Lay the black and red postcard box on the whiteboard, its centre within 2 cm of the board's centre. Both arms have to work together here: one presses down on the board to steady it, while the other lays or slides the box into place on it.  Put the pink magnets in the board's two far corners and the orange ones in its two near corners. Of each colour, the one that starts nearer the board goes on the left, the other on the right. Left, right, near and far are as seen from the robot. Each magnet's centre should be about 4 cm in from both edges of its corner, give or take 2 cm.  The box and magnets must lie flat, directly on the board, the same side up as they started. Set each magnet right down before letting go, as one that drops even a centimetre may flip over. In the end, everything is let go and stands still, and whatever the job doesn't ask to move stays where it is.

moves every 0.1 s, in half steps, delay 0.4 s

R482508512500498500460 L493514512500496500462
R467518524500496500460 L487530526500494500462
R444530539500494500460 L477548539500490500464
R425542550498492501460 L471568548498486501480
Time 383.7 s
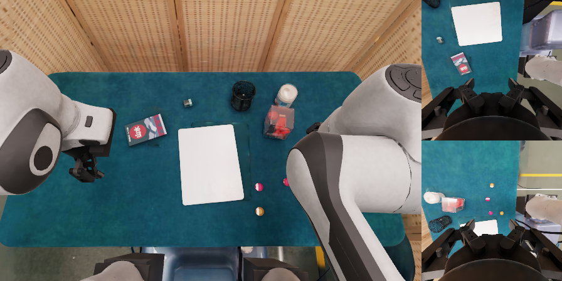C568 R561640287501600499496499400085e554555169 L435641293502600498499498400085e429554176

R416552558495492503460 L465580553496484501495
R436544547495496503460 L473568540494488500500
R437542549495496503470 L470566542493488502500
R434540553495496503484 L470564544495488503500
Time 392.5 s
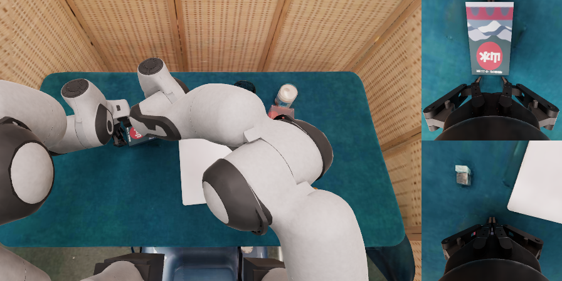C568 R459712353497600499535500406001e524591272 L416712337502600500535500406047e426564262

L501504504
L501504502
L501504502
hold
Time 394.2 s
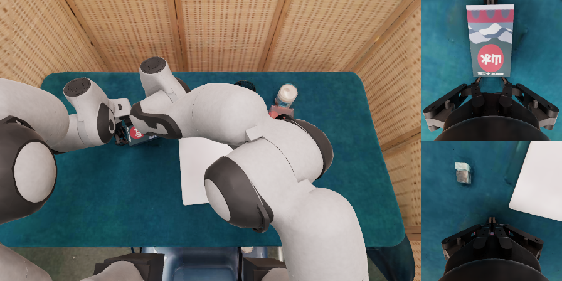C568 R458712354492600497534500406001e526592273 L417713338502600501535500406047e427564263

R459446460496498515499 L539460500
R478444436496506515499 L554460485498512501500
R498444413496514515499 L572462472498522501500
R499452411494514513499 L572468470498522501500
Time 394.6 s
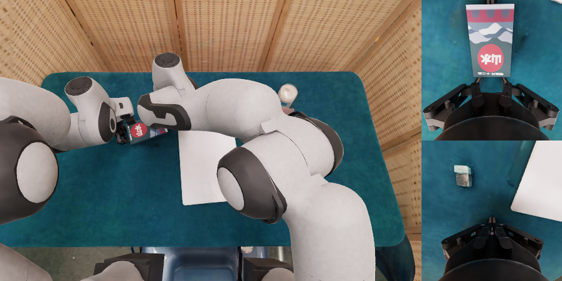C568 R459712355484599494533500405001e530592275 L418712339502600501536501407047e427564263

R510458393495518511499 L584474456498528501500
R514460384495522511499 L588478449498532499500
R503464395495520511499 L578478455498528499500
R507462390497522510499 L583478452500530500500
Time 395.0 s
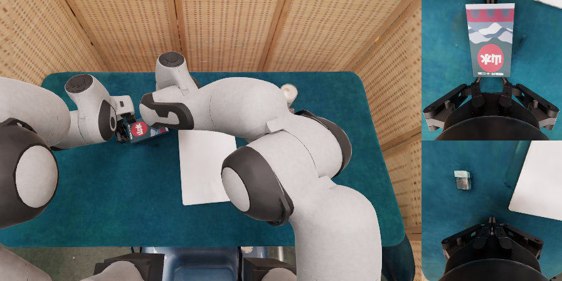C568 R461709354481598495529501404001e532589274 L419710339502600501533501406047e428563261

R511462389497524510499 L588478451501532502500
R501462403497520510499 L580480457501528502500
R506462398497522510499 L589480453502530501500
R511462395497526510499 L594482451502532501500
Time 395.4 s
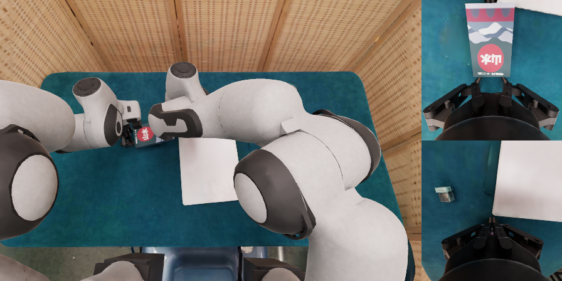C568 R469709346481598496520500402001e536580270 L425710335502600500524499403047e430561259

R499464409499522510499 L582482458502528501500
R503464402500522508499 L590482451502530501500
R506464398500524508499 L593482446502532501500
R497464412500520508499 L583480454502528501500
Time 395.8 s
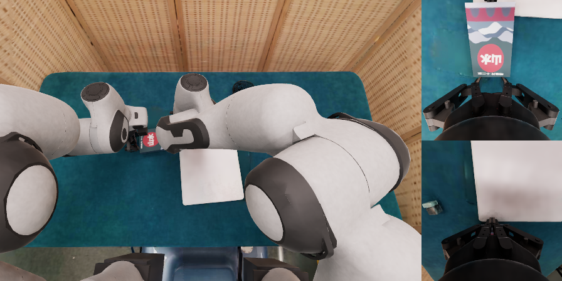C568 R476708337480598498509500400001e539573265 L431709330502600499513499401047e431560257

R497466412502520507499 L585484452502528501500
R495468416502522507499 L587486455502530501500
R486480430502516507499 L577498460502524501500
R478492444502510507499 L567508466501518502500
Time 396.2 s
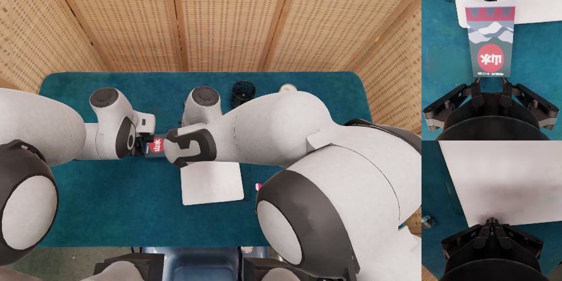C568 R482708328479598500498499400001e541568260 L438710326502600499502499400047e433559255

R467496460502506507499 L555510471501512502500
R460498471502504509499 L549514480501508502500
R467494477500502494499 L533510484502506501500
R475492479498502477499 L520508487
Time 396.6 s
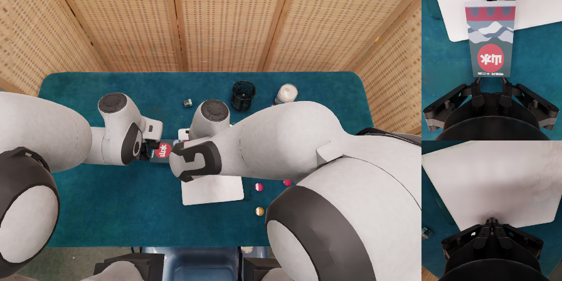C568 R488708320479598502489499401001e542564255 L443710323502600499492499400047e434558254

R485490479496500470499 L507504489
R497486479496500468499 L492500492
R514472479497500481499 L489500493
R535462476499500489499 L488502493
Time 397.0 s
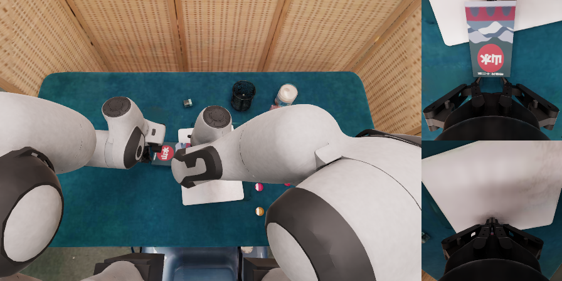C568 R489710317481598502487500401001e541563255 L445712321502600499490499401047e435558255

R564462461497500495499 L492502492
R590464443497500495499 L494502490
R587472436497498495499 L495502488
R591476423497496495499 L495502488
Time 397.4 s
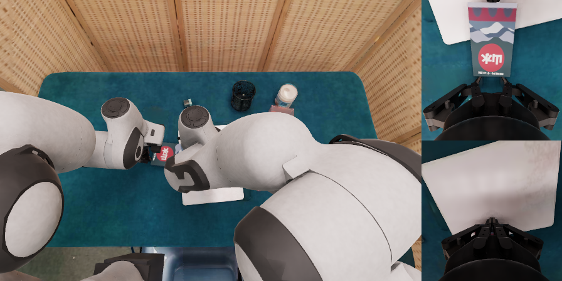C568 R488711316495600501487501401001e534563252 L444712322502600499490500401047e434559255

R591478417499496496499 L494502490
R594480411 L494500490
R599480408 L494500490
R604480406499494498499 L496500491
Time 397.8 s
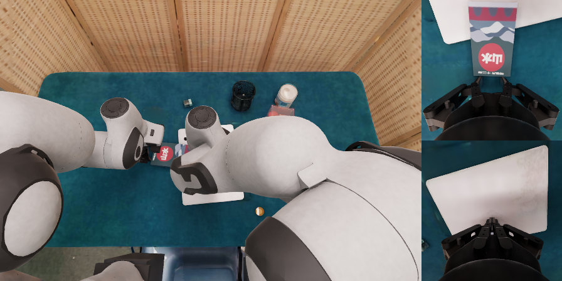C568 R495708314497600501485500401001e536560248 L444712322502600500489500401047e434559255

R603480407 L496500491
R598482410501496498499 L496500491
R589484416 L494500490
R573486426501496498499 L494500490
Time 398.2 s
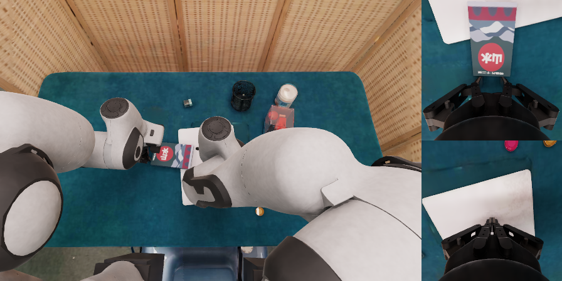C568 R505708305498600500485500401001e540557243 L443712322502600500489500401047e434559255

R555500440 L494500490
R541512455 L496500493
R532516467 L496498493
R526520474 L497498495
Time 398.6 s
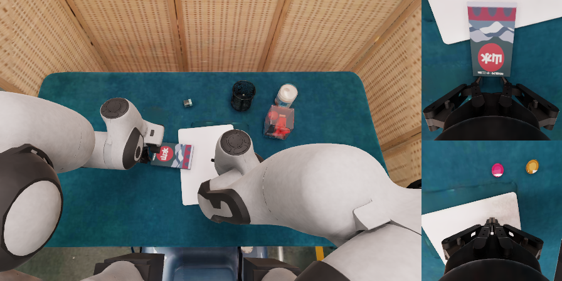C568 R516708296499600500486500401001e544553238 L444713321503600500489500401047e434559255

R521526477 L497498495
R518524478 L497498497
R516524477 L497498497
R514524479 L495498497
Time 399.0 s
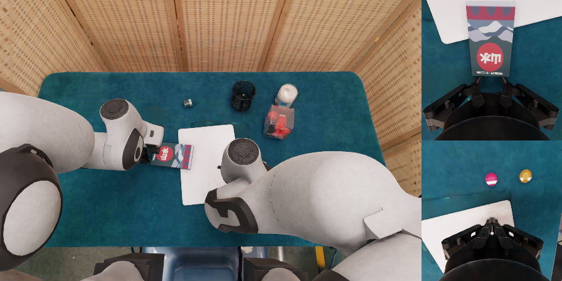C568 R520709292500600500486500401001e545552236 L443713321503600499489500401047e434559255

R513520481 L495498497
R513520483 L497498497
R510520484 L497498495
R510520484 L497498495
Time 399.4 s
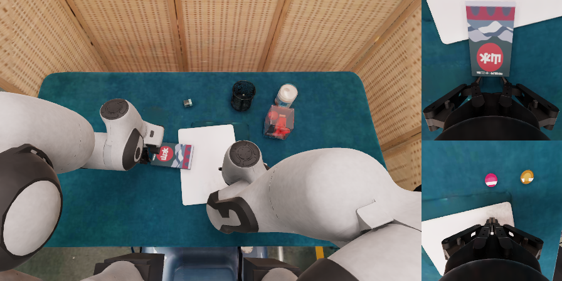C568 R521711292500600501487501401001e544553238 L443713321503600499489500401047e434559255

R508520486 L497498495
R508524486 L497498495
R508524486 L497498497
R509524484 L497498497
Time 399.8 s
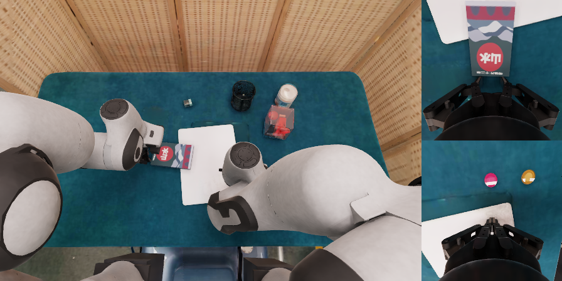C568 R521712292500600501487501401001e544554239 L443713321503600499489500401047e434559255

R509524484 L497496497
R509524484 L499496498
R509524484 L499496498
R509524484 L499496498
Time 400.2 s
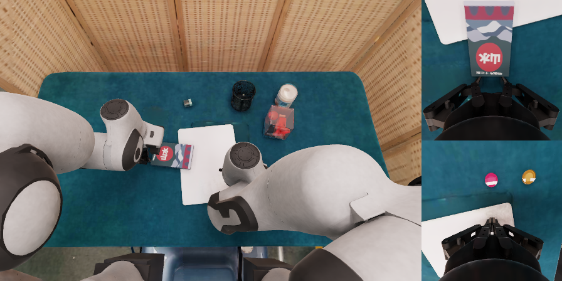C568 R521712292500600501488501401001e544554239 L443713321502600499488500401047e434559255

R509524484 L498496499
R509524484 L498496499
R509524484 L498496499
R509524484 L498496499
R509524484 L499496498
R509524484 L501496498
R509524484 L501496498
R509524484 L501496498
R509524484 L501496498
R509524484 L501496498
R509524484 L501496498
R509524484 L500496500
R509524484 L500496500
R509524484 L500496500
R509524484 L500496500
R509524484 L500496500
R509524484
R509524484
R509524484
R509524484
R509524484
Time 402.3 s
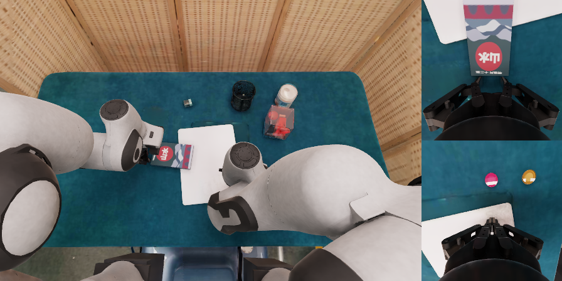C568 R521712292500600501488501401001e544554239 L443713321502600500487500401047e434559255

R509524484
R509524484 L513500497
R509524484 L526498495
R509524484 L550496493
R509524484 L567496489
R509524484 L582496487
R509524484 L589498484
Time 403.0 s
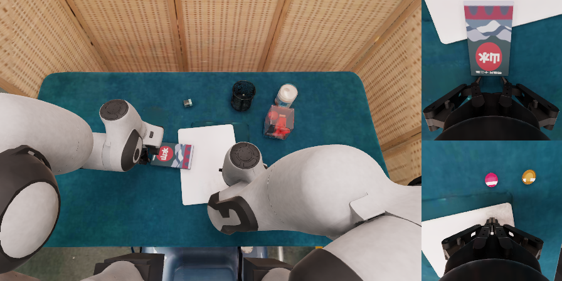C568 R521712292500600501488501401001e544554239 L443712320502600500488500401047e434558255

R509524484 L589498484
R509524484 L587498484
R509524484 L585498485
R509524484 L584498489
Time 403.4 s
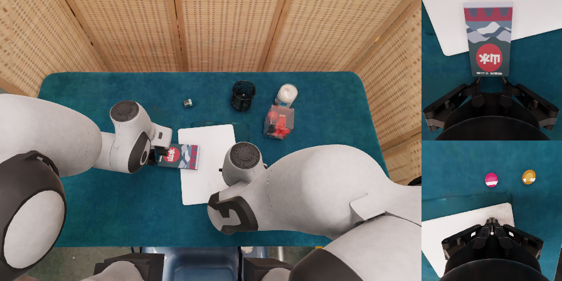C568 R521712292500600501488501401001e544554239 L452712319502600500488500401047e436558254

R509524484 L562500494
R509524484 L556500498
R509524484 L551500503
R509524484 L548502505
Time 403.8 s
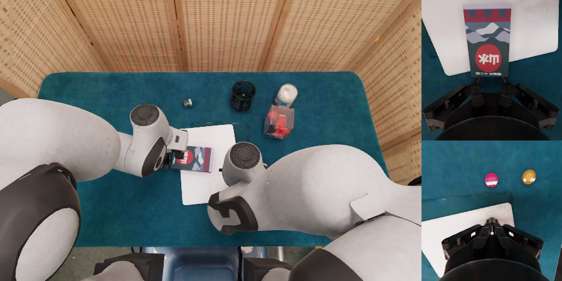C568 R521712292500600501488501401001e544554239 L464712316502600500488500401047e441558253

R509524484 L540502505
R509524484 L538504504
R509524484 L534506503
R509524484 L532506504
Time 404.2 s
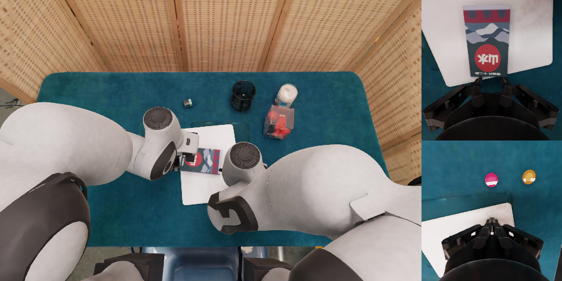C568 R521712292500600501488501401001e544554239 L472711314502600500488501401047e444558252

R509524484 L532506504
R509524484 L528512505
R509524484 L525516507
R509524484 L519522507
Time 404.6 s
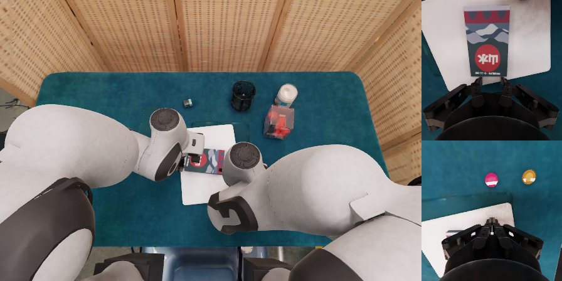C568 R521712292500600501488501401001e544554239 L476711314503600501488501401047e445558252

R509524484 L516526509
R509524484 L514526508
R509524484 L514526510
R509524484 L513524512
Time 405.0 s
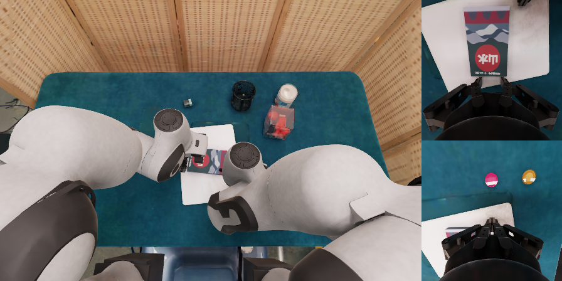C568 R521712292500600501488501401001e544554239 L478711313503600501488501401047e446558252

R509524484 L515520514
R509524484 L515520514
R509524484 L513518514
R509524484 L513518512
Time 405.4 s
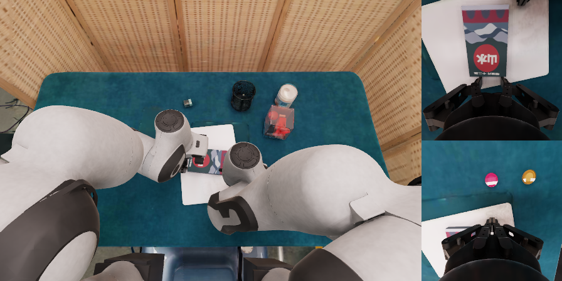C568 R521712292500600501488501401001e544554239 L478711313502600500488501401047e446558252

R509524484 L513518512
R509524484 L513518512
R509524484 L513518512
R509524484 L513518512
R509524484 L513518512
R509524484 L508516510
R509524484 L502510507
R509524484 L499506504
R509524484 L498506501
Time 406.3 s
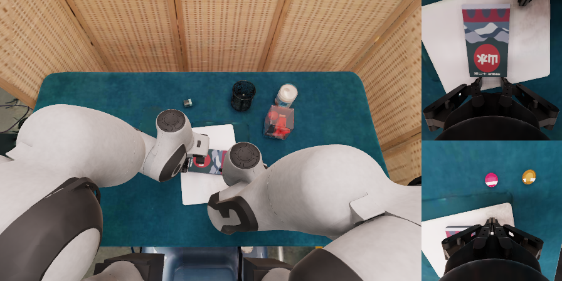C568 R521712292500600501488501401001e544554239 L479712313502600500488500401047e447559253

R509524482 L498506501
R509524482 L498506501
R509524482 L498506501
R509524482 L498506501
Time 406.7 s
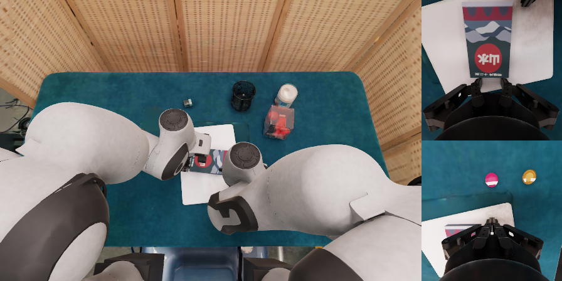C568 R521712292500600501488501401001e544554239 L480713314502600500488500401047e448560254

R509524482 L498506501
R509524482 L498506501
R509524482 L498506501
R509524482 L498506501
R509524482 L498506501
R509524482 L498506501
R509524482 L498506501
R509524482 L498506501
R509500482 L498506501
R509474482 L498506501
R526450480496500499540 L498506501
R545426479496500499540 L498506501
R558412478498500499540 L498506501
R580424472500500500540 L493496502
R598446460500500500540 L487486503
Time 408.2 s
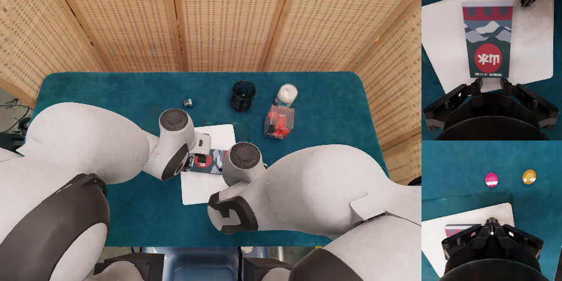C568 R521712292500600501488501401002e544553238 L480713314502600500488500401047e448560254

R612470451498498501538 L480478505
R592488450496498501526 L481476503
R591492452496498501515 L484462500500502500527
R589492455 L485448494500502500527
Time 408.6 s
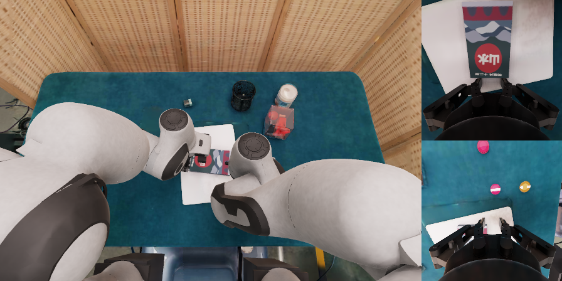C568 R527703294500600501487501401042e548550230 L480713314502600500488500401047e448560254

R598490458 L487434488500502500525
R581488460 L489436489500502500513
R583486460 L512446470
R586484459 L536460452
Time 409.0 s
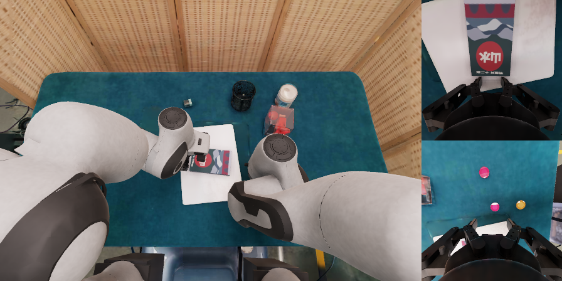C568 R540701292501600501486501401074e553548225 L479713315502600500488500401056e448560254

R594482459 L557472434
R575482458 L548478436
R576482456 L550480435
R577480452 L549478439
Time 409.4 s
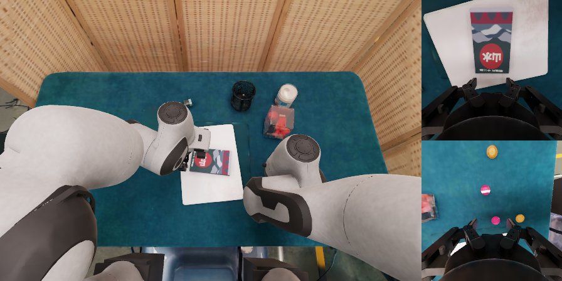C568 R553701292501600501486501401074e556548223 L480707316501600500488500401074e447557250

R586480450 L554478436
R567482452 L541476447
R568482448 L544476445
R566482445 L546478444
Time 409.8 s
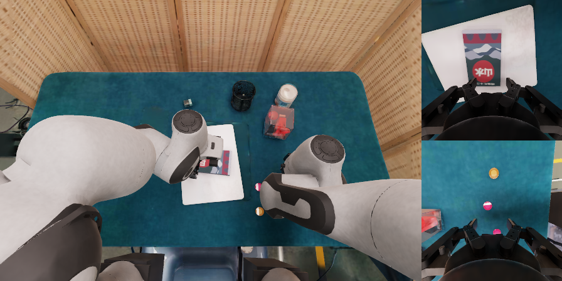C568 R565700291501600501485501401074e559547221 L490707309501600499488499401074e449557248

R576480442499496504500 L553478440
R558482447 L540478451
R560482446499496504500 L544478450
R561482448499494504500 L546478450
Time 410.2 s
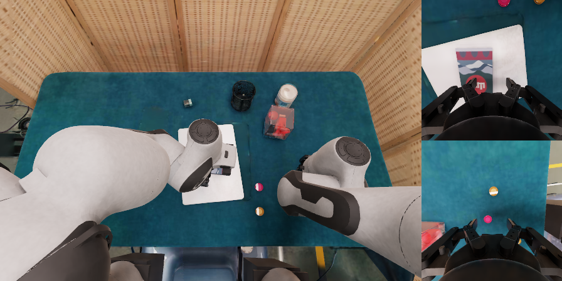C568 R578698289502600501485501401074e561547218 L499707302502600499488499401074e452557246

R570482446499494504500 L555478448501500502500
R554484452499496504500 L544478458
R559482458499496504500 L551480458
R562480461497496503500 L555482457
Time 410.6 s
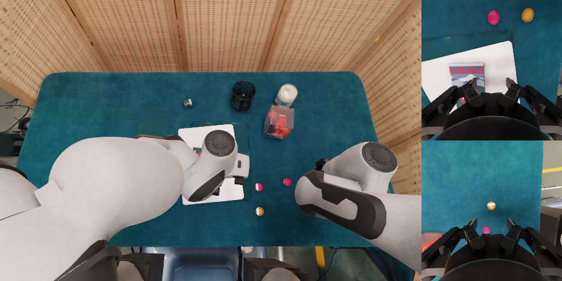C568 R590697285502600501485501401074e564547215 L508707295501600499488499401074e455557244

R572480461497494503500 L562484452
R557482465499494504500 L550488461
R559486466498494506500 L554492459
R558488468498494506500 L559494458
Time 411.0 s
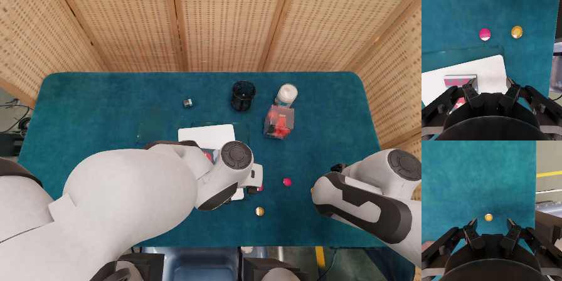C568 R601695281502600501485501401074e565547213 L517706288501600499488500401074e458557242

R565490468497496505500 L567496452
R555494471497496505500 L576498448
R542498476497498505500 L578498446
R526506480496498507500 L573498451
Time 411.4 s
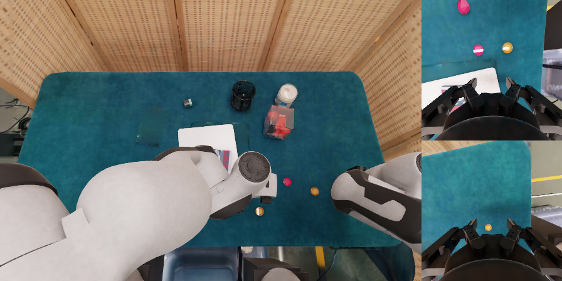C568 R612693278502600501486502401074e567547212 L525704282501600500488500401074e461557239

R509510482496498507500 L552498466
R498514483496496507500 L535510478
R492514483496496507500 L522520487
R490514485496496507500 L515526491
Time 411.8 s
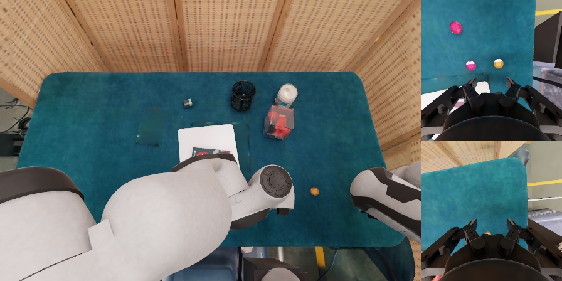C568 R622690276503600502486502401074e568547211 L537705274501600500488500401074e465559239

R490512485496498507500 L514526493
R490512485496498507500 L514520495
R488512484498498508500 L510514501
R488512484498498508500 L507512504
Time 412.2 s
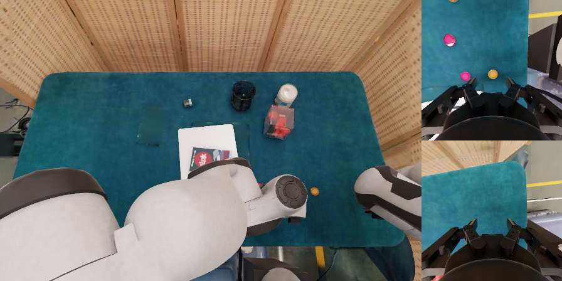C568 R624690276503600501486502401074e569547212 L543707269500600499488500401074e469561239

R488512484498498508500 L505510505
R488512484496498507500 L505512505
R488512484496498507500 L505512505
R488512484496498507500 L505508503
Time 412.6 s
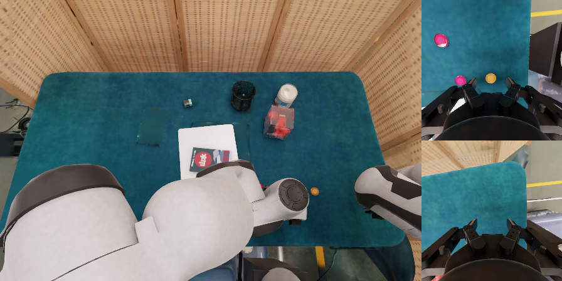C568 R624690276503600501486502401074e569547212 L544711268499600499488498401074e472563240

R488512484496498507500 L505502503
R488512484498498508500 L505496503
R488512484498498506500 L505492505
R489510487498498506500 L503490505
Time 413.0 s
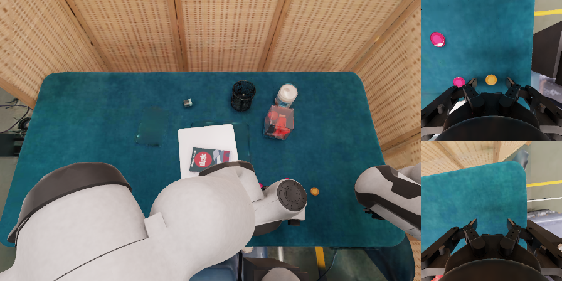C568 R624690276503600501486502401074e569547212 L544714268499600499488499401074e474565241

R490508489 L501492504
R490508489 L499492502
R490508489 L499492502
R490508489 L499492502
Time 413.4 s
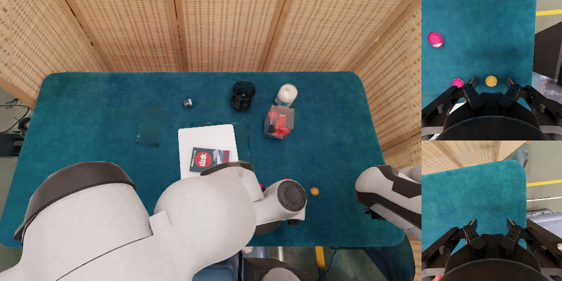C568 R624690275502600501486501401074e569547212 L545715268499600499488499401074e475566242

R490508489 L499492502
R490508489 L499492502
R492508490 L499492502
R494506492 L498492501
R495504495 L498494499
R495502497 L496494499
R494500498 L496494499
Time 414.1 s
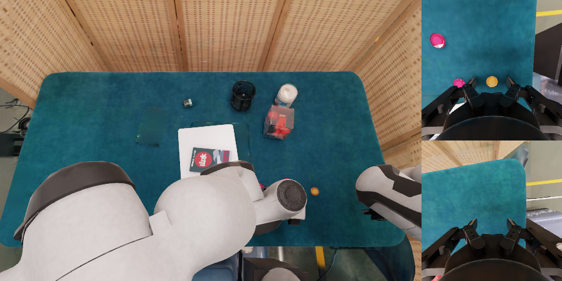C568 R624691275500600500487501401074e569547212 L545714268500600499488499401074e475566242

R494500498 L496494499
R494500498 L496494499
R494500498 L496494499
R494500498 L496494499
R494500498 L496494499
R494500498 L496494499
R494500498 L496494499
R494500498 L494496498
R496500501 L495498497
L493500496
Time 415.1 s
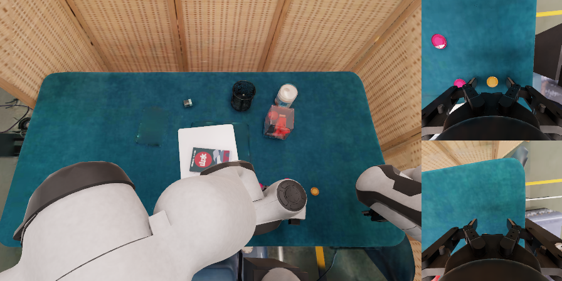C568 R624691274500600500487500401074e569547213 L545714269500600499488499401074e474565242

L493500496
L493500496
L495500497
L494500498499500502460
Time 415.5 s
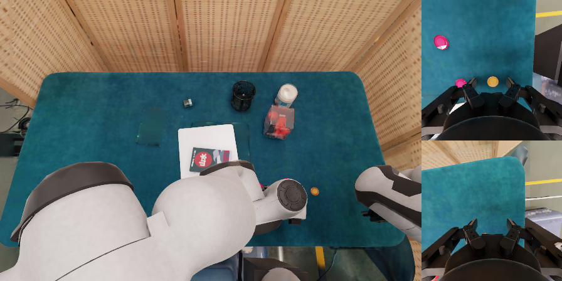C568 R623692274499600500487500401074e569547213 L545713269501600500488500401074e474565242

L494500498499500502460
L496500499499500502460
L496500499499500502460
L497500497499500502460
L495502495499500502471
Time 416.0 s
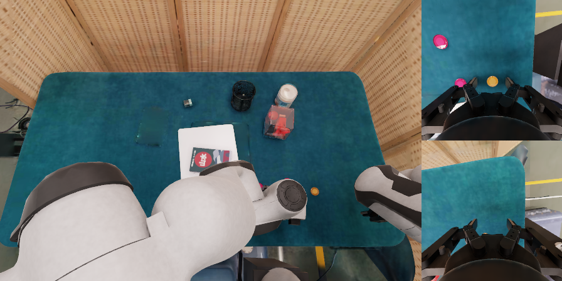C568 R623692274499600500487500401074e569547213 L545713269501600500488500401064e474565242

L495504495499500502473
L495504497499500502473
L497504497499500502473
L497504497
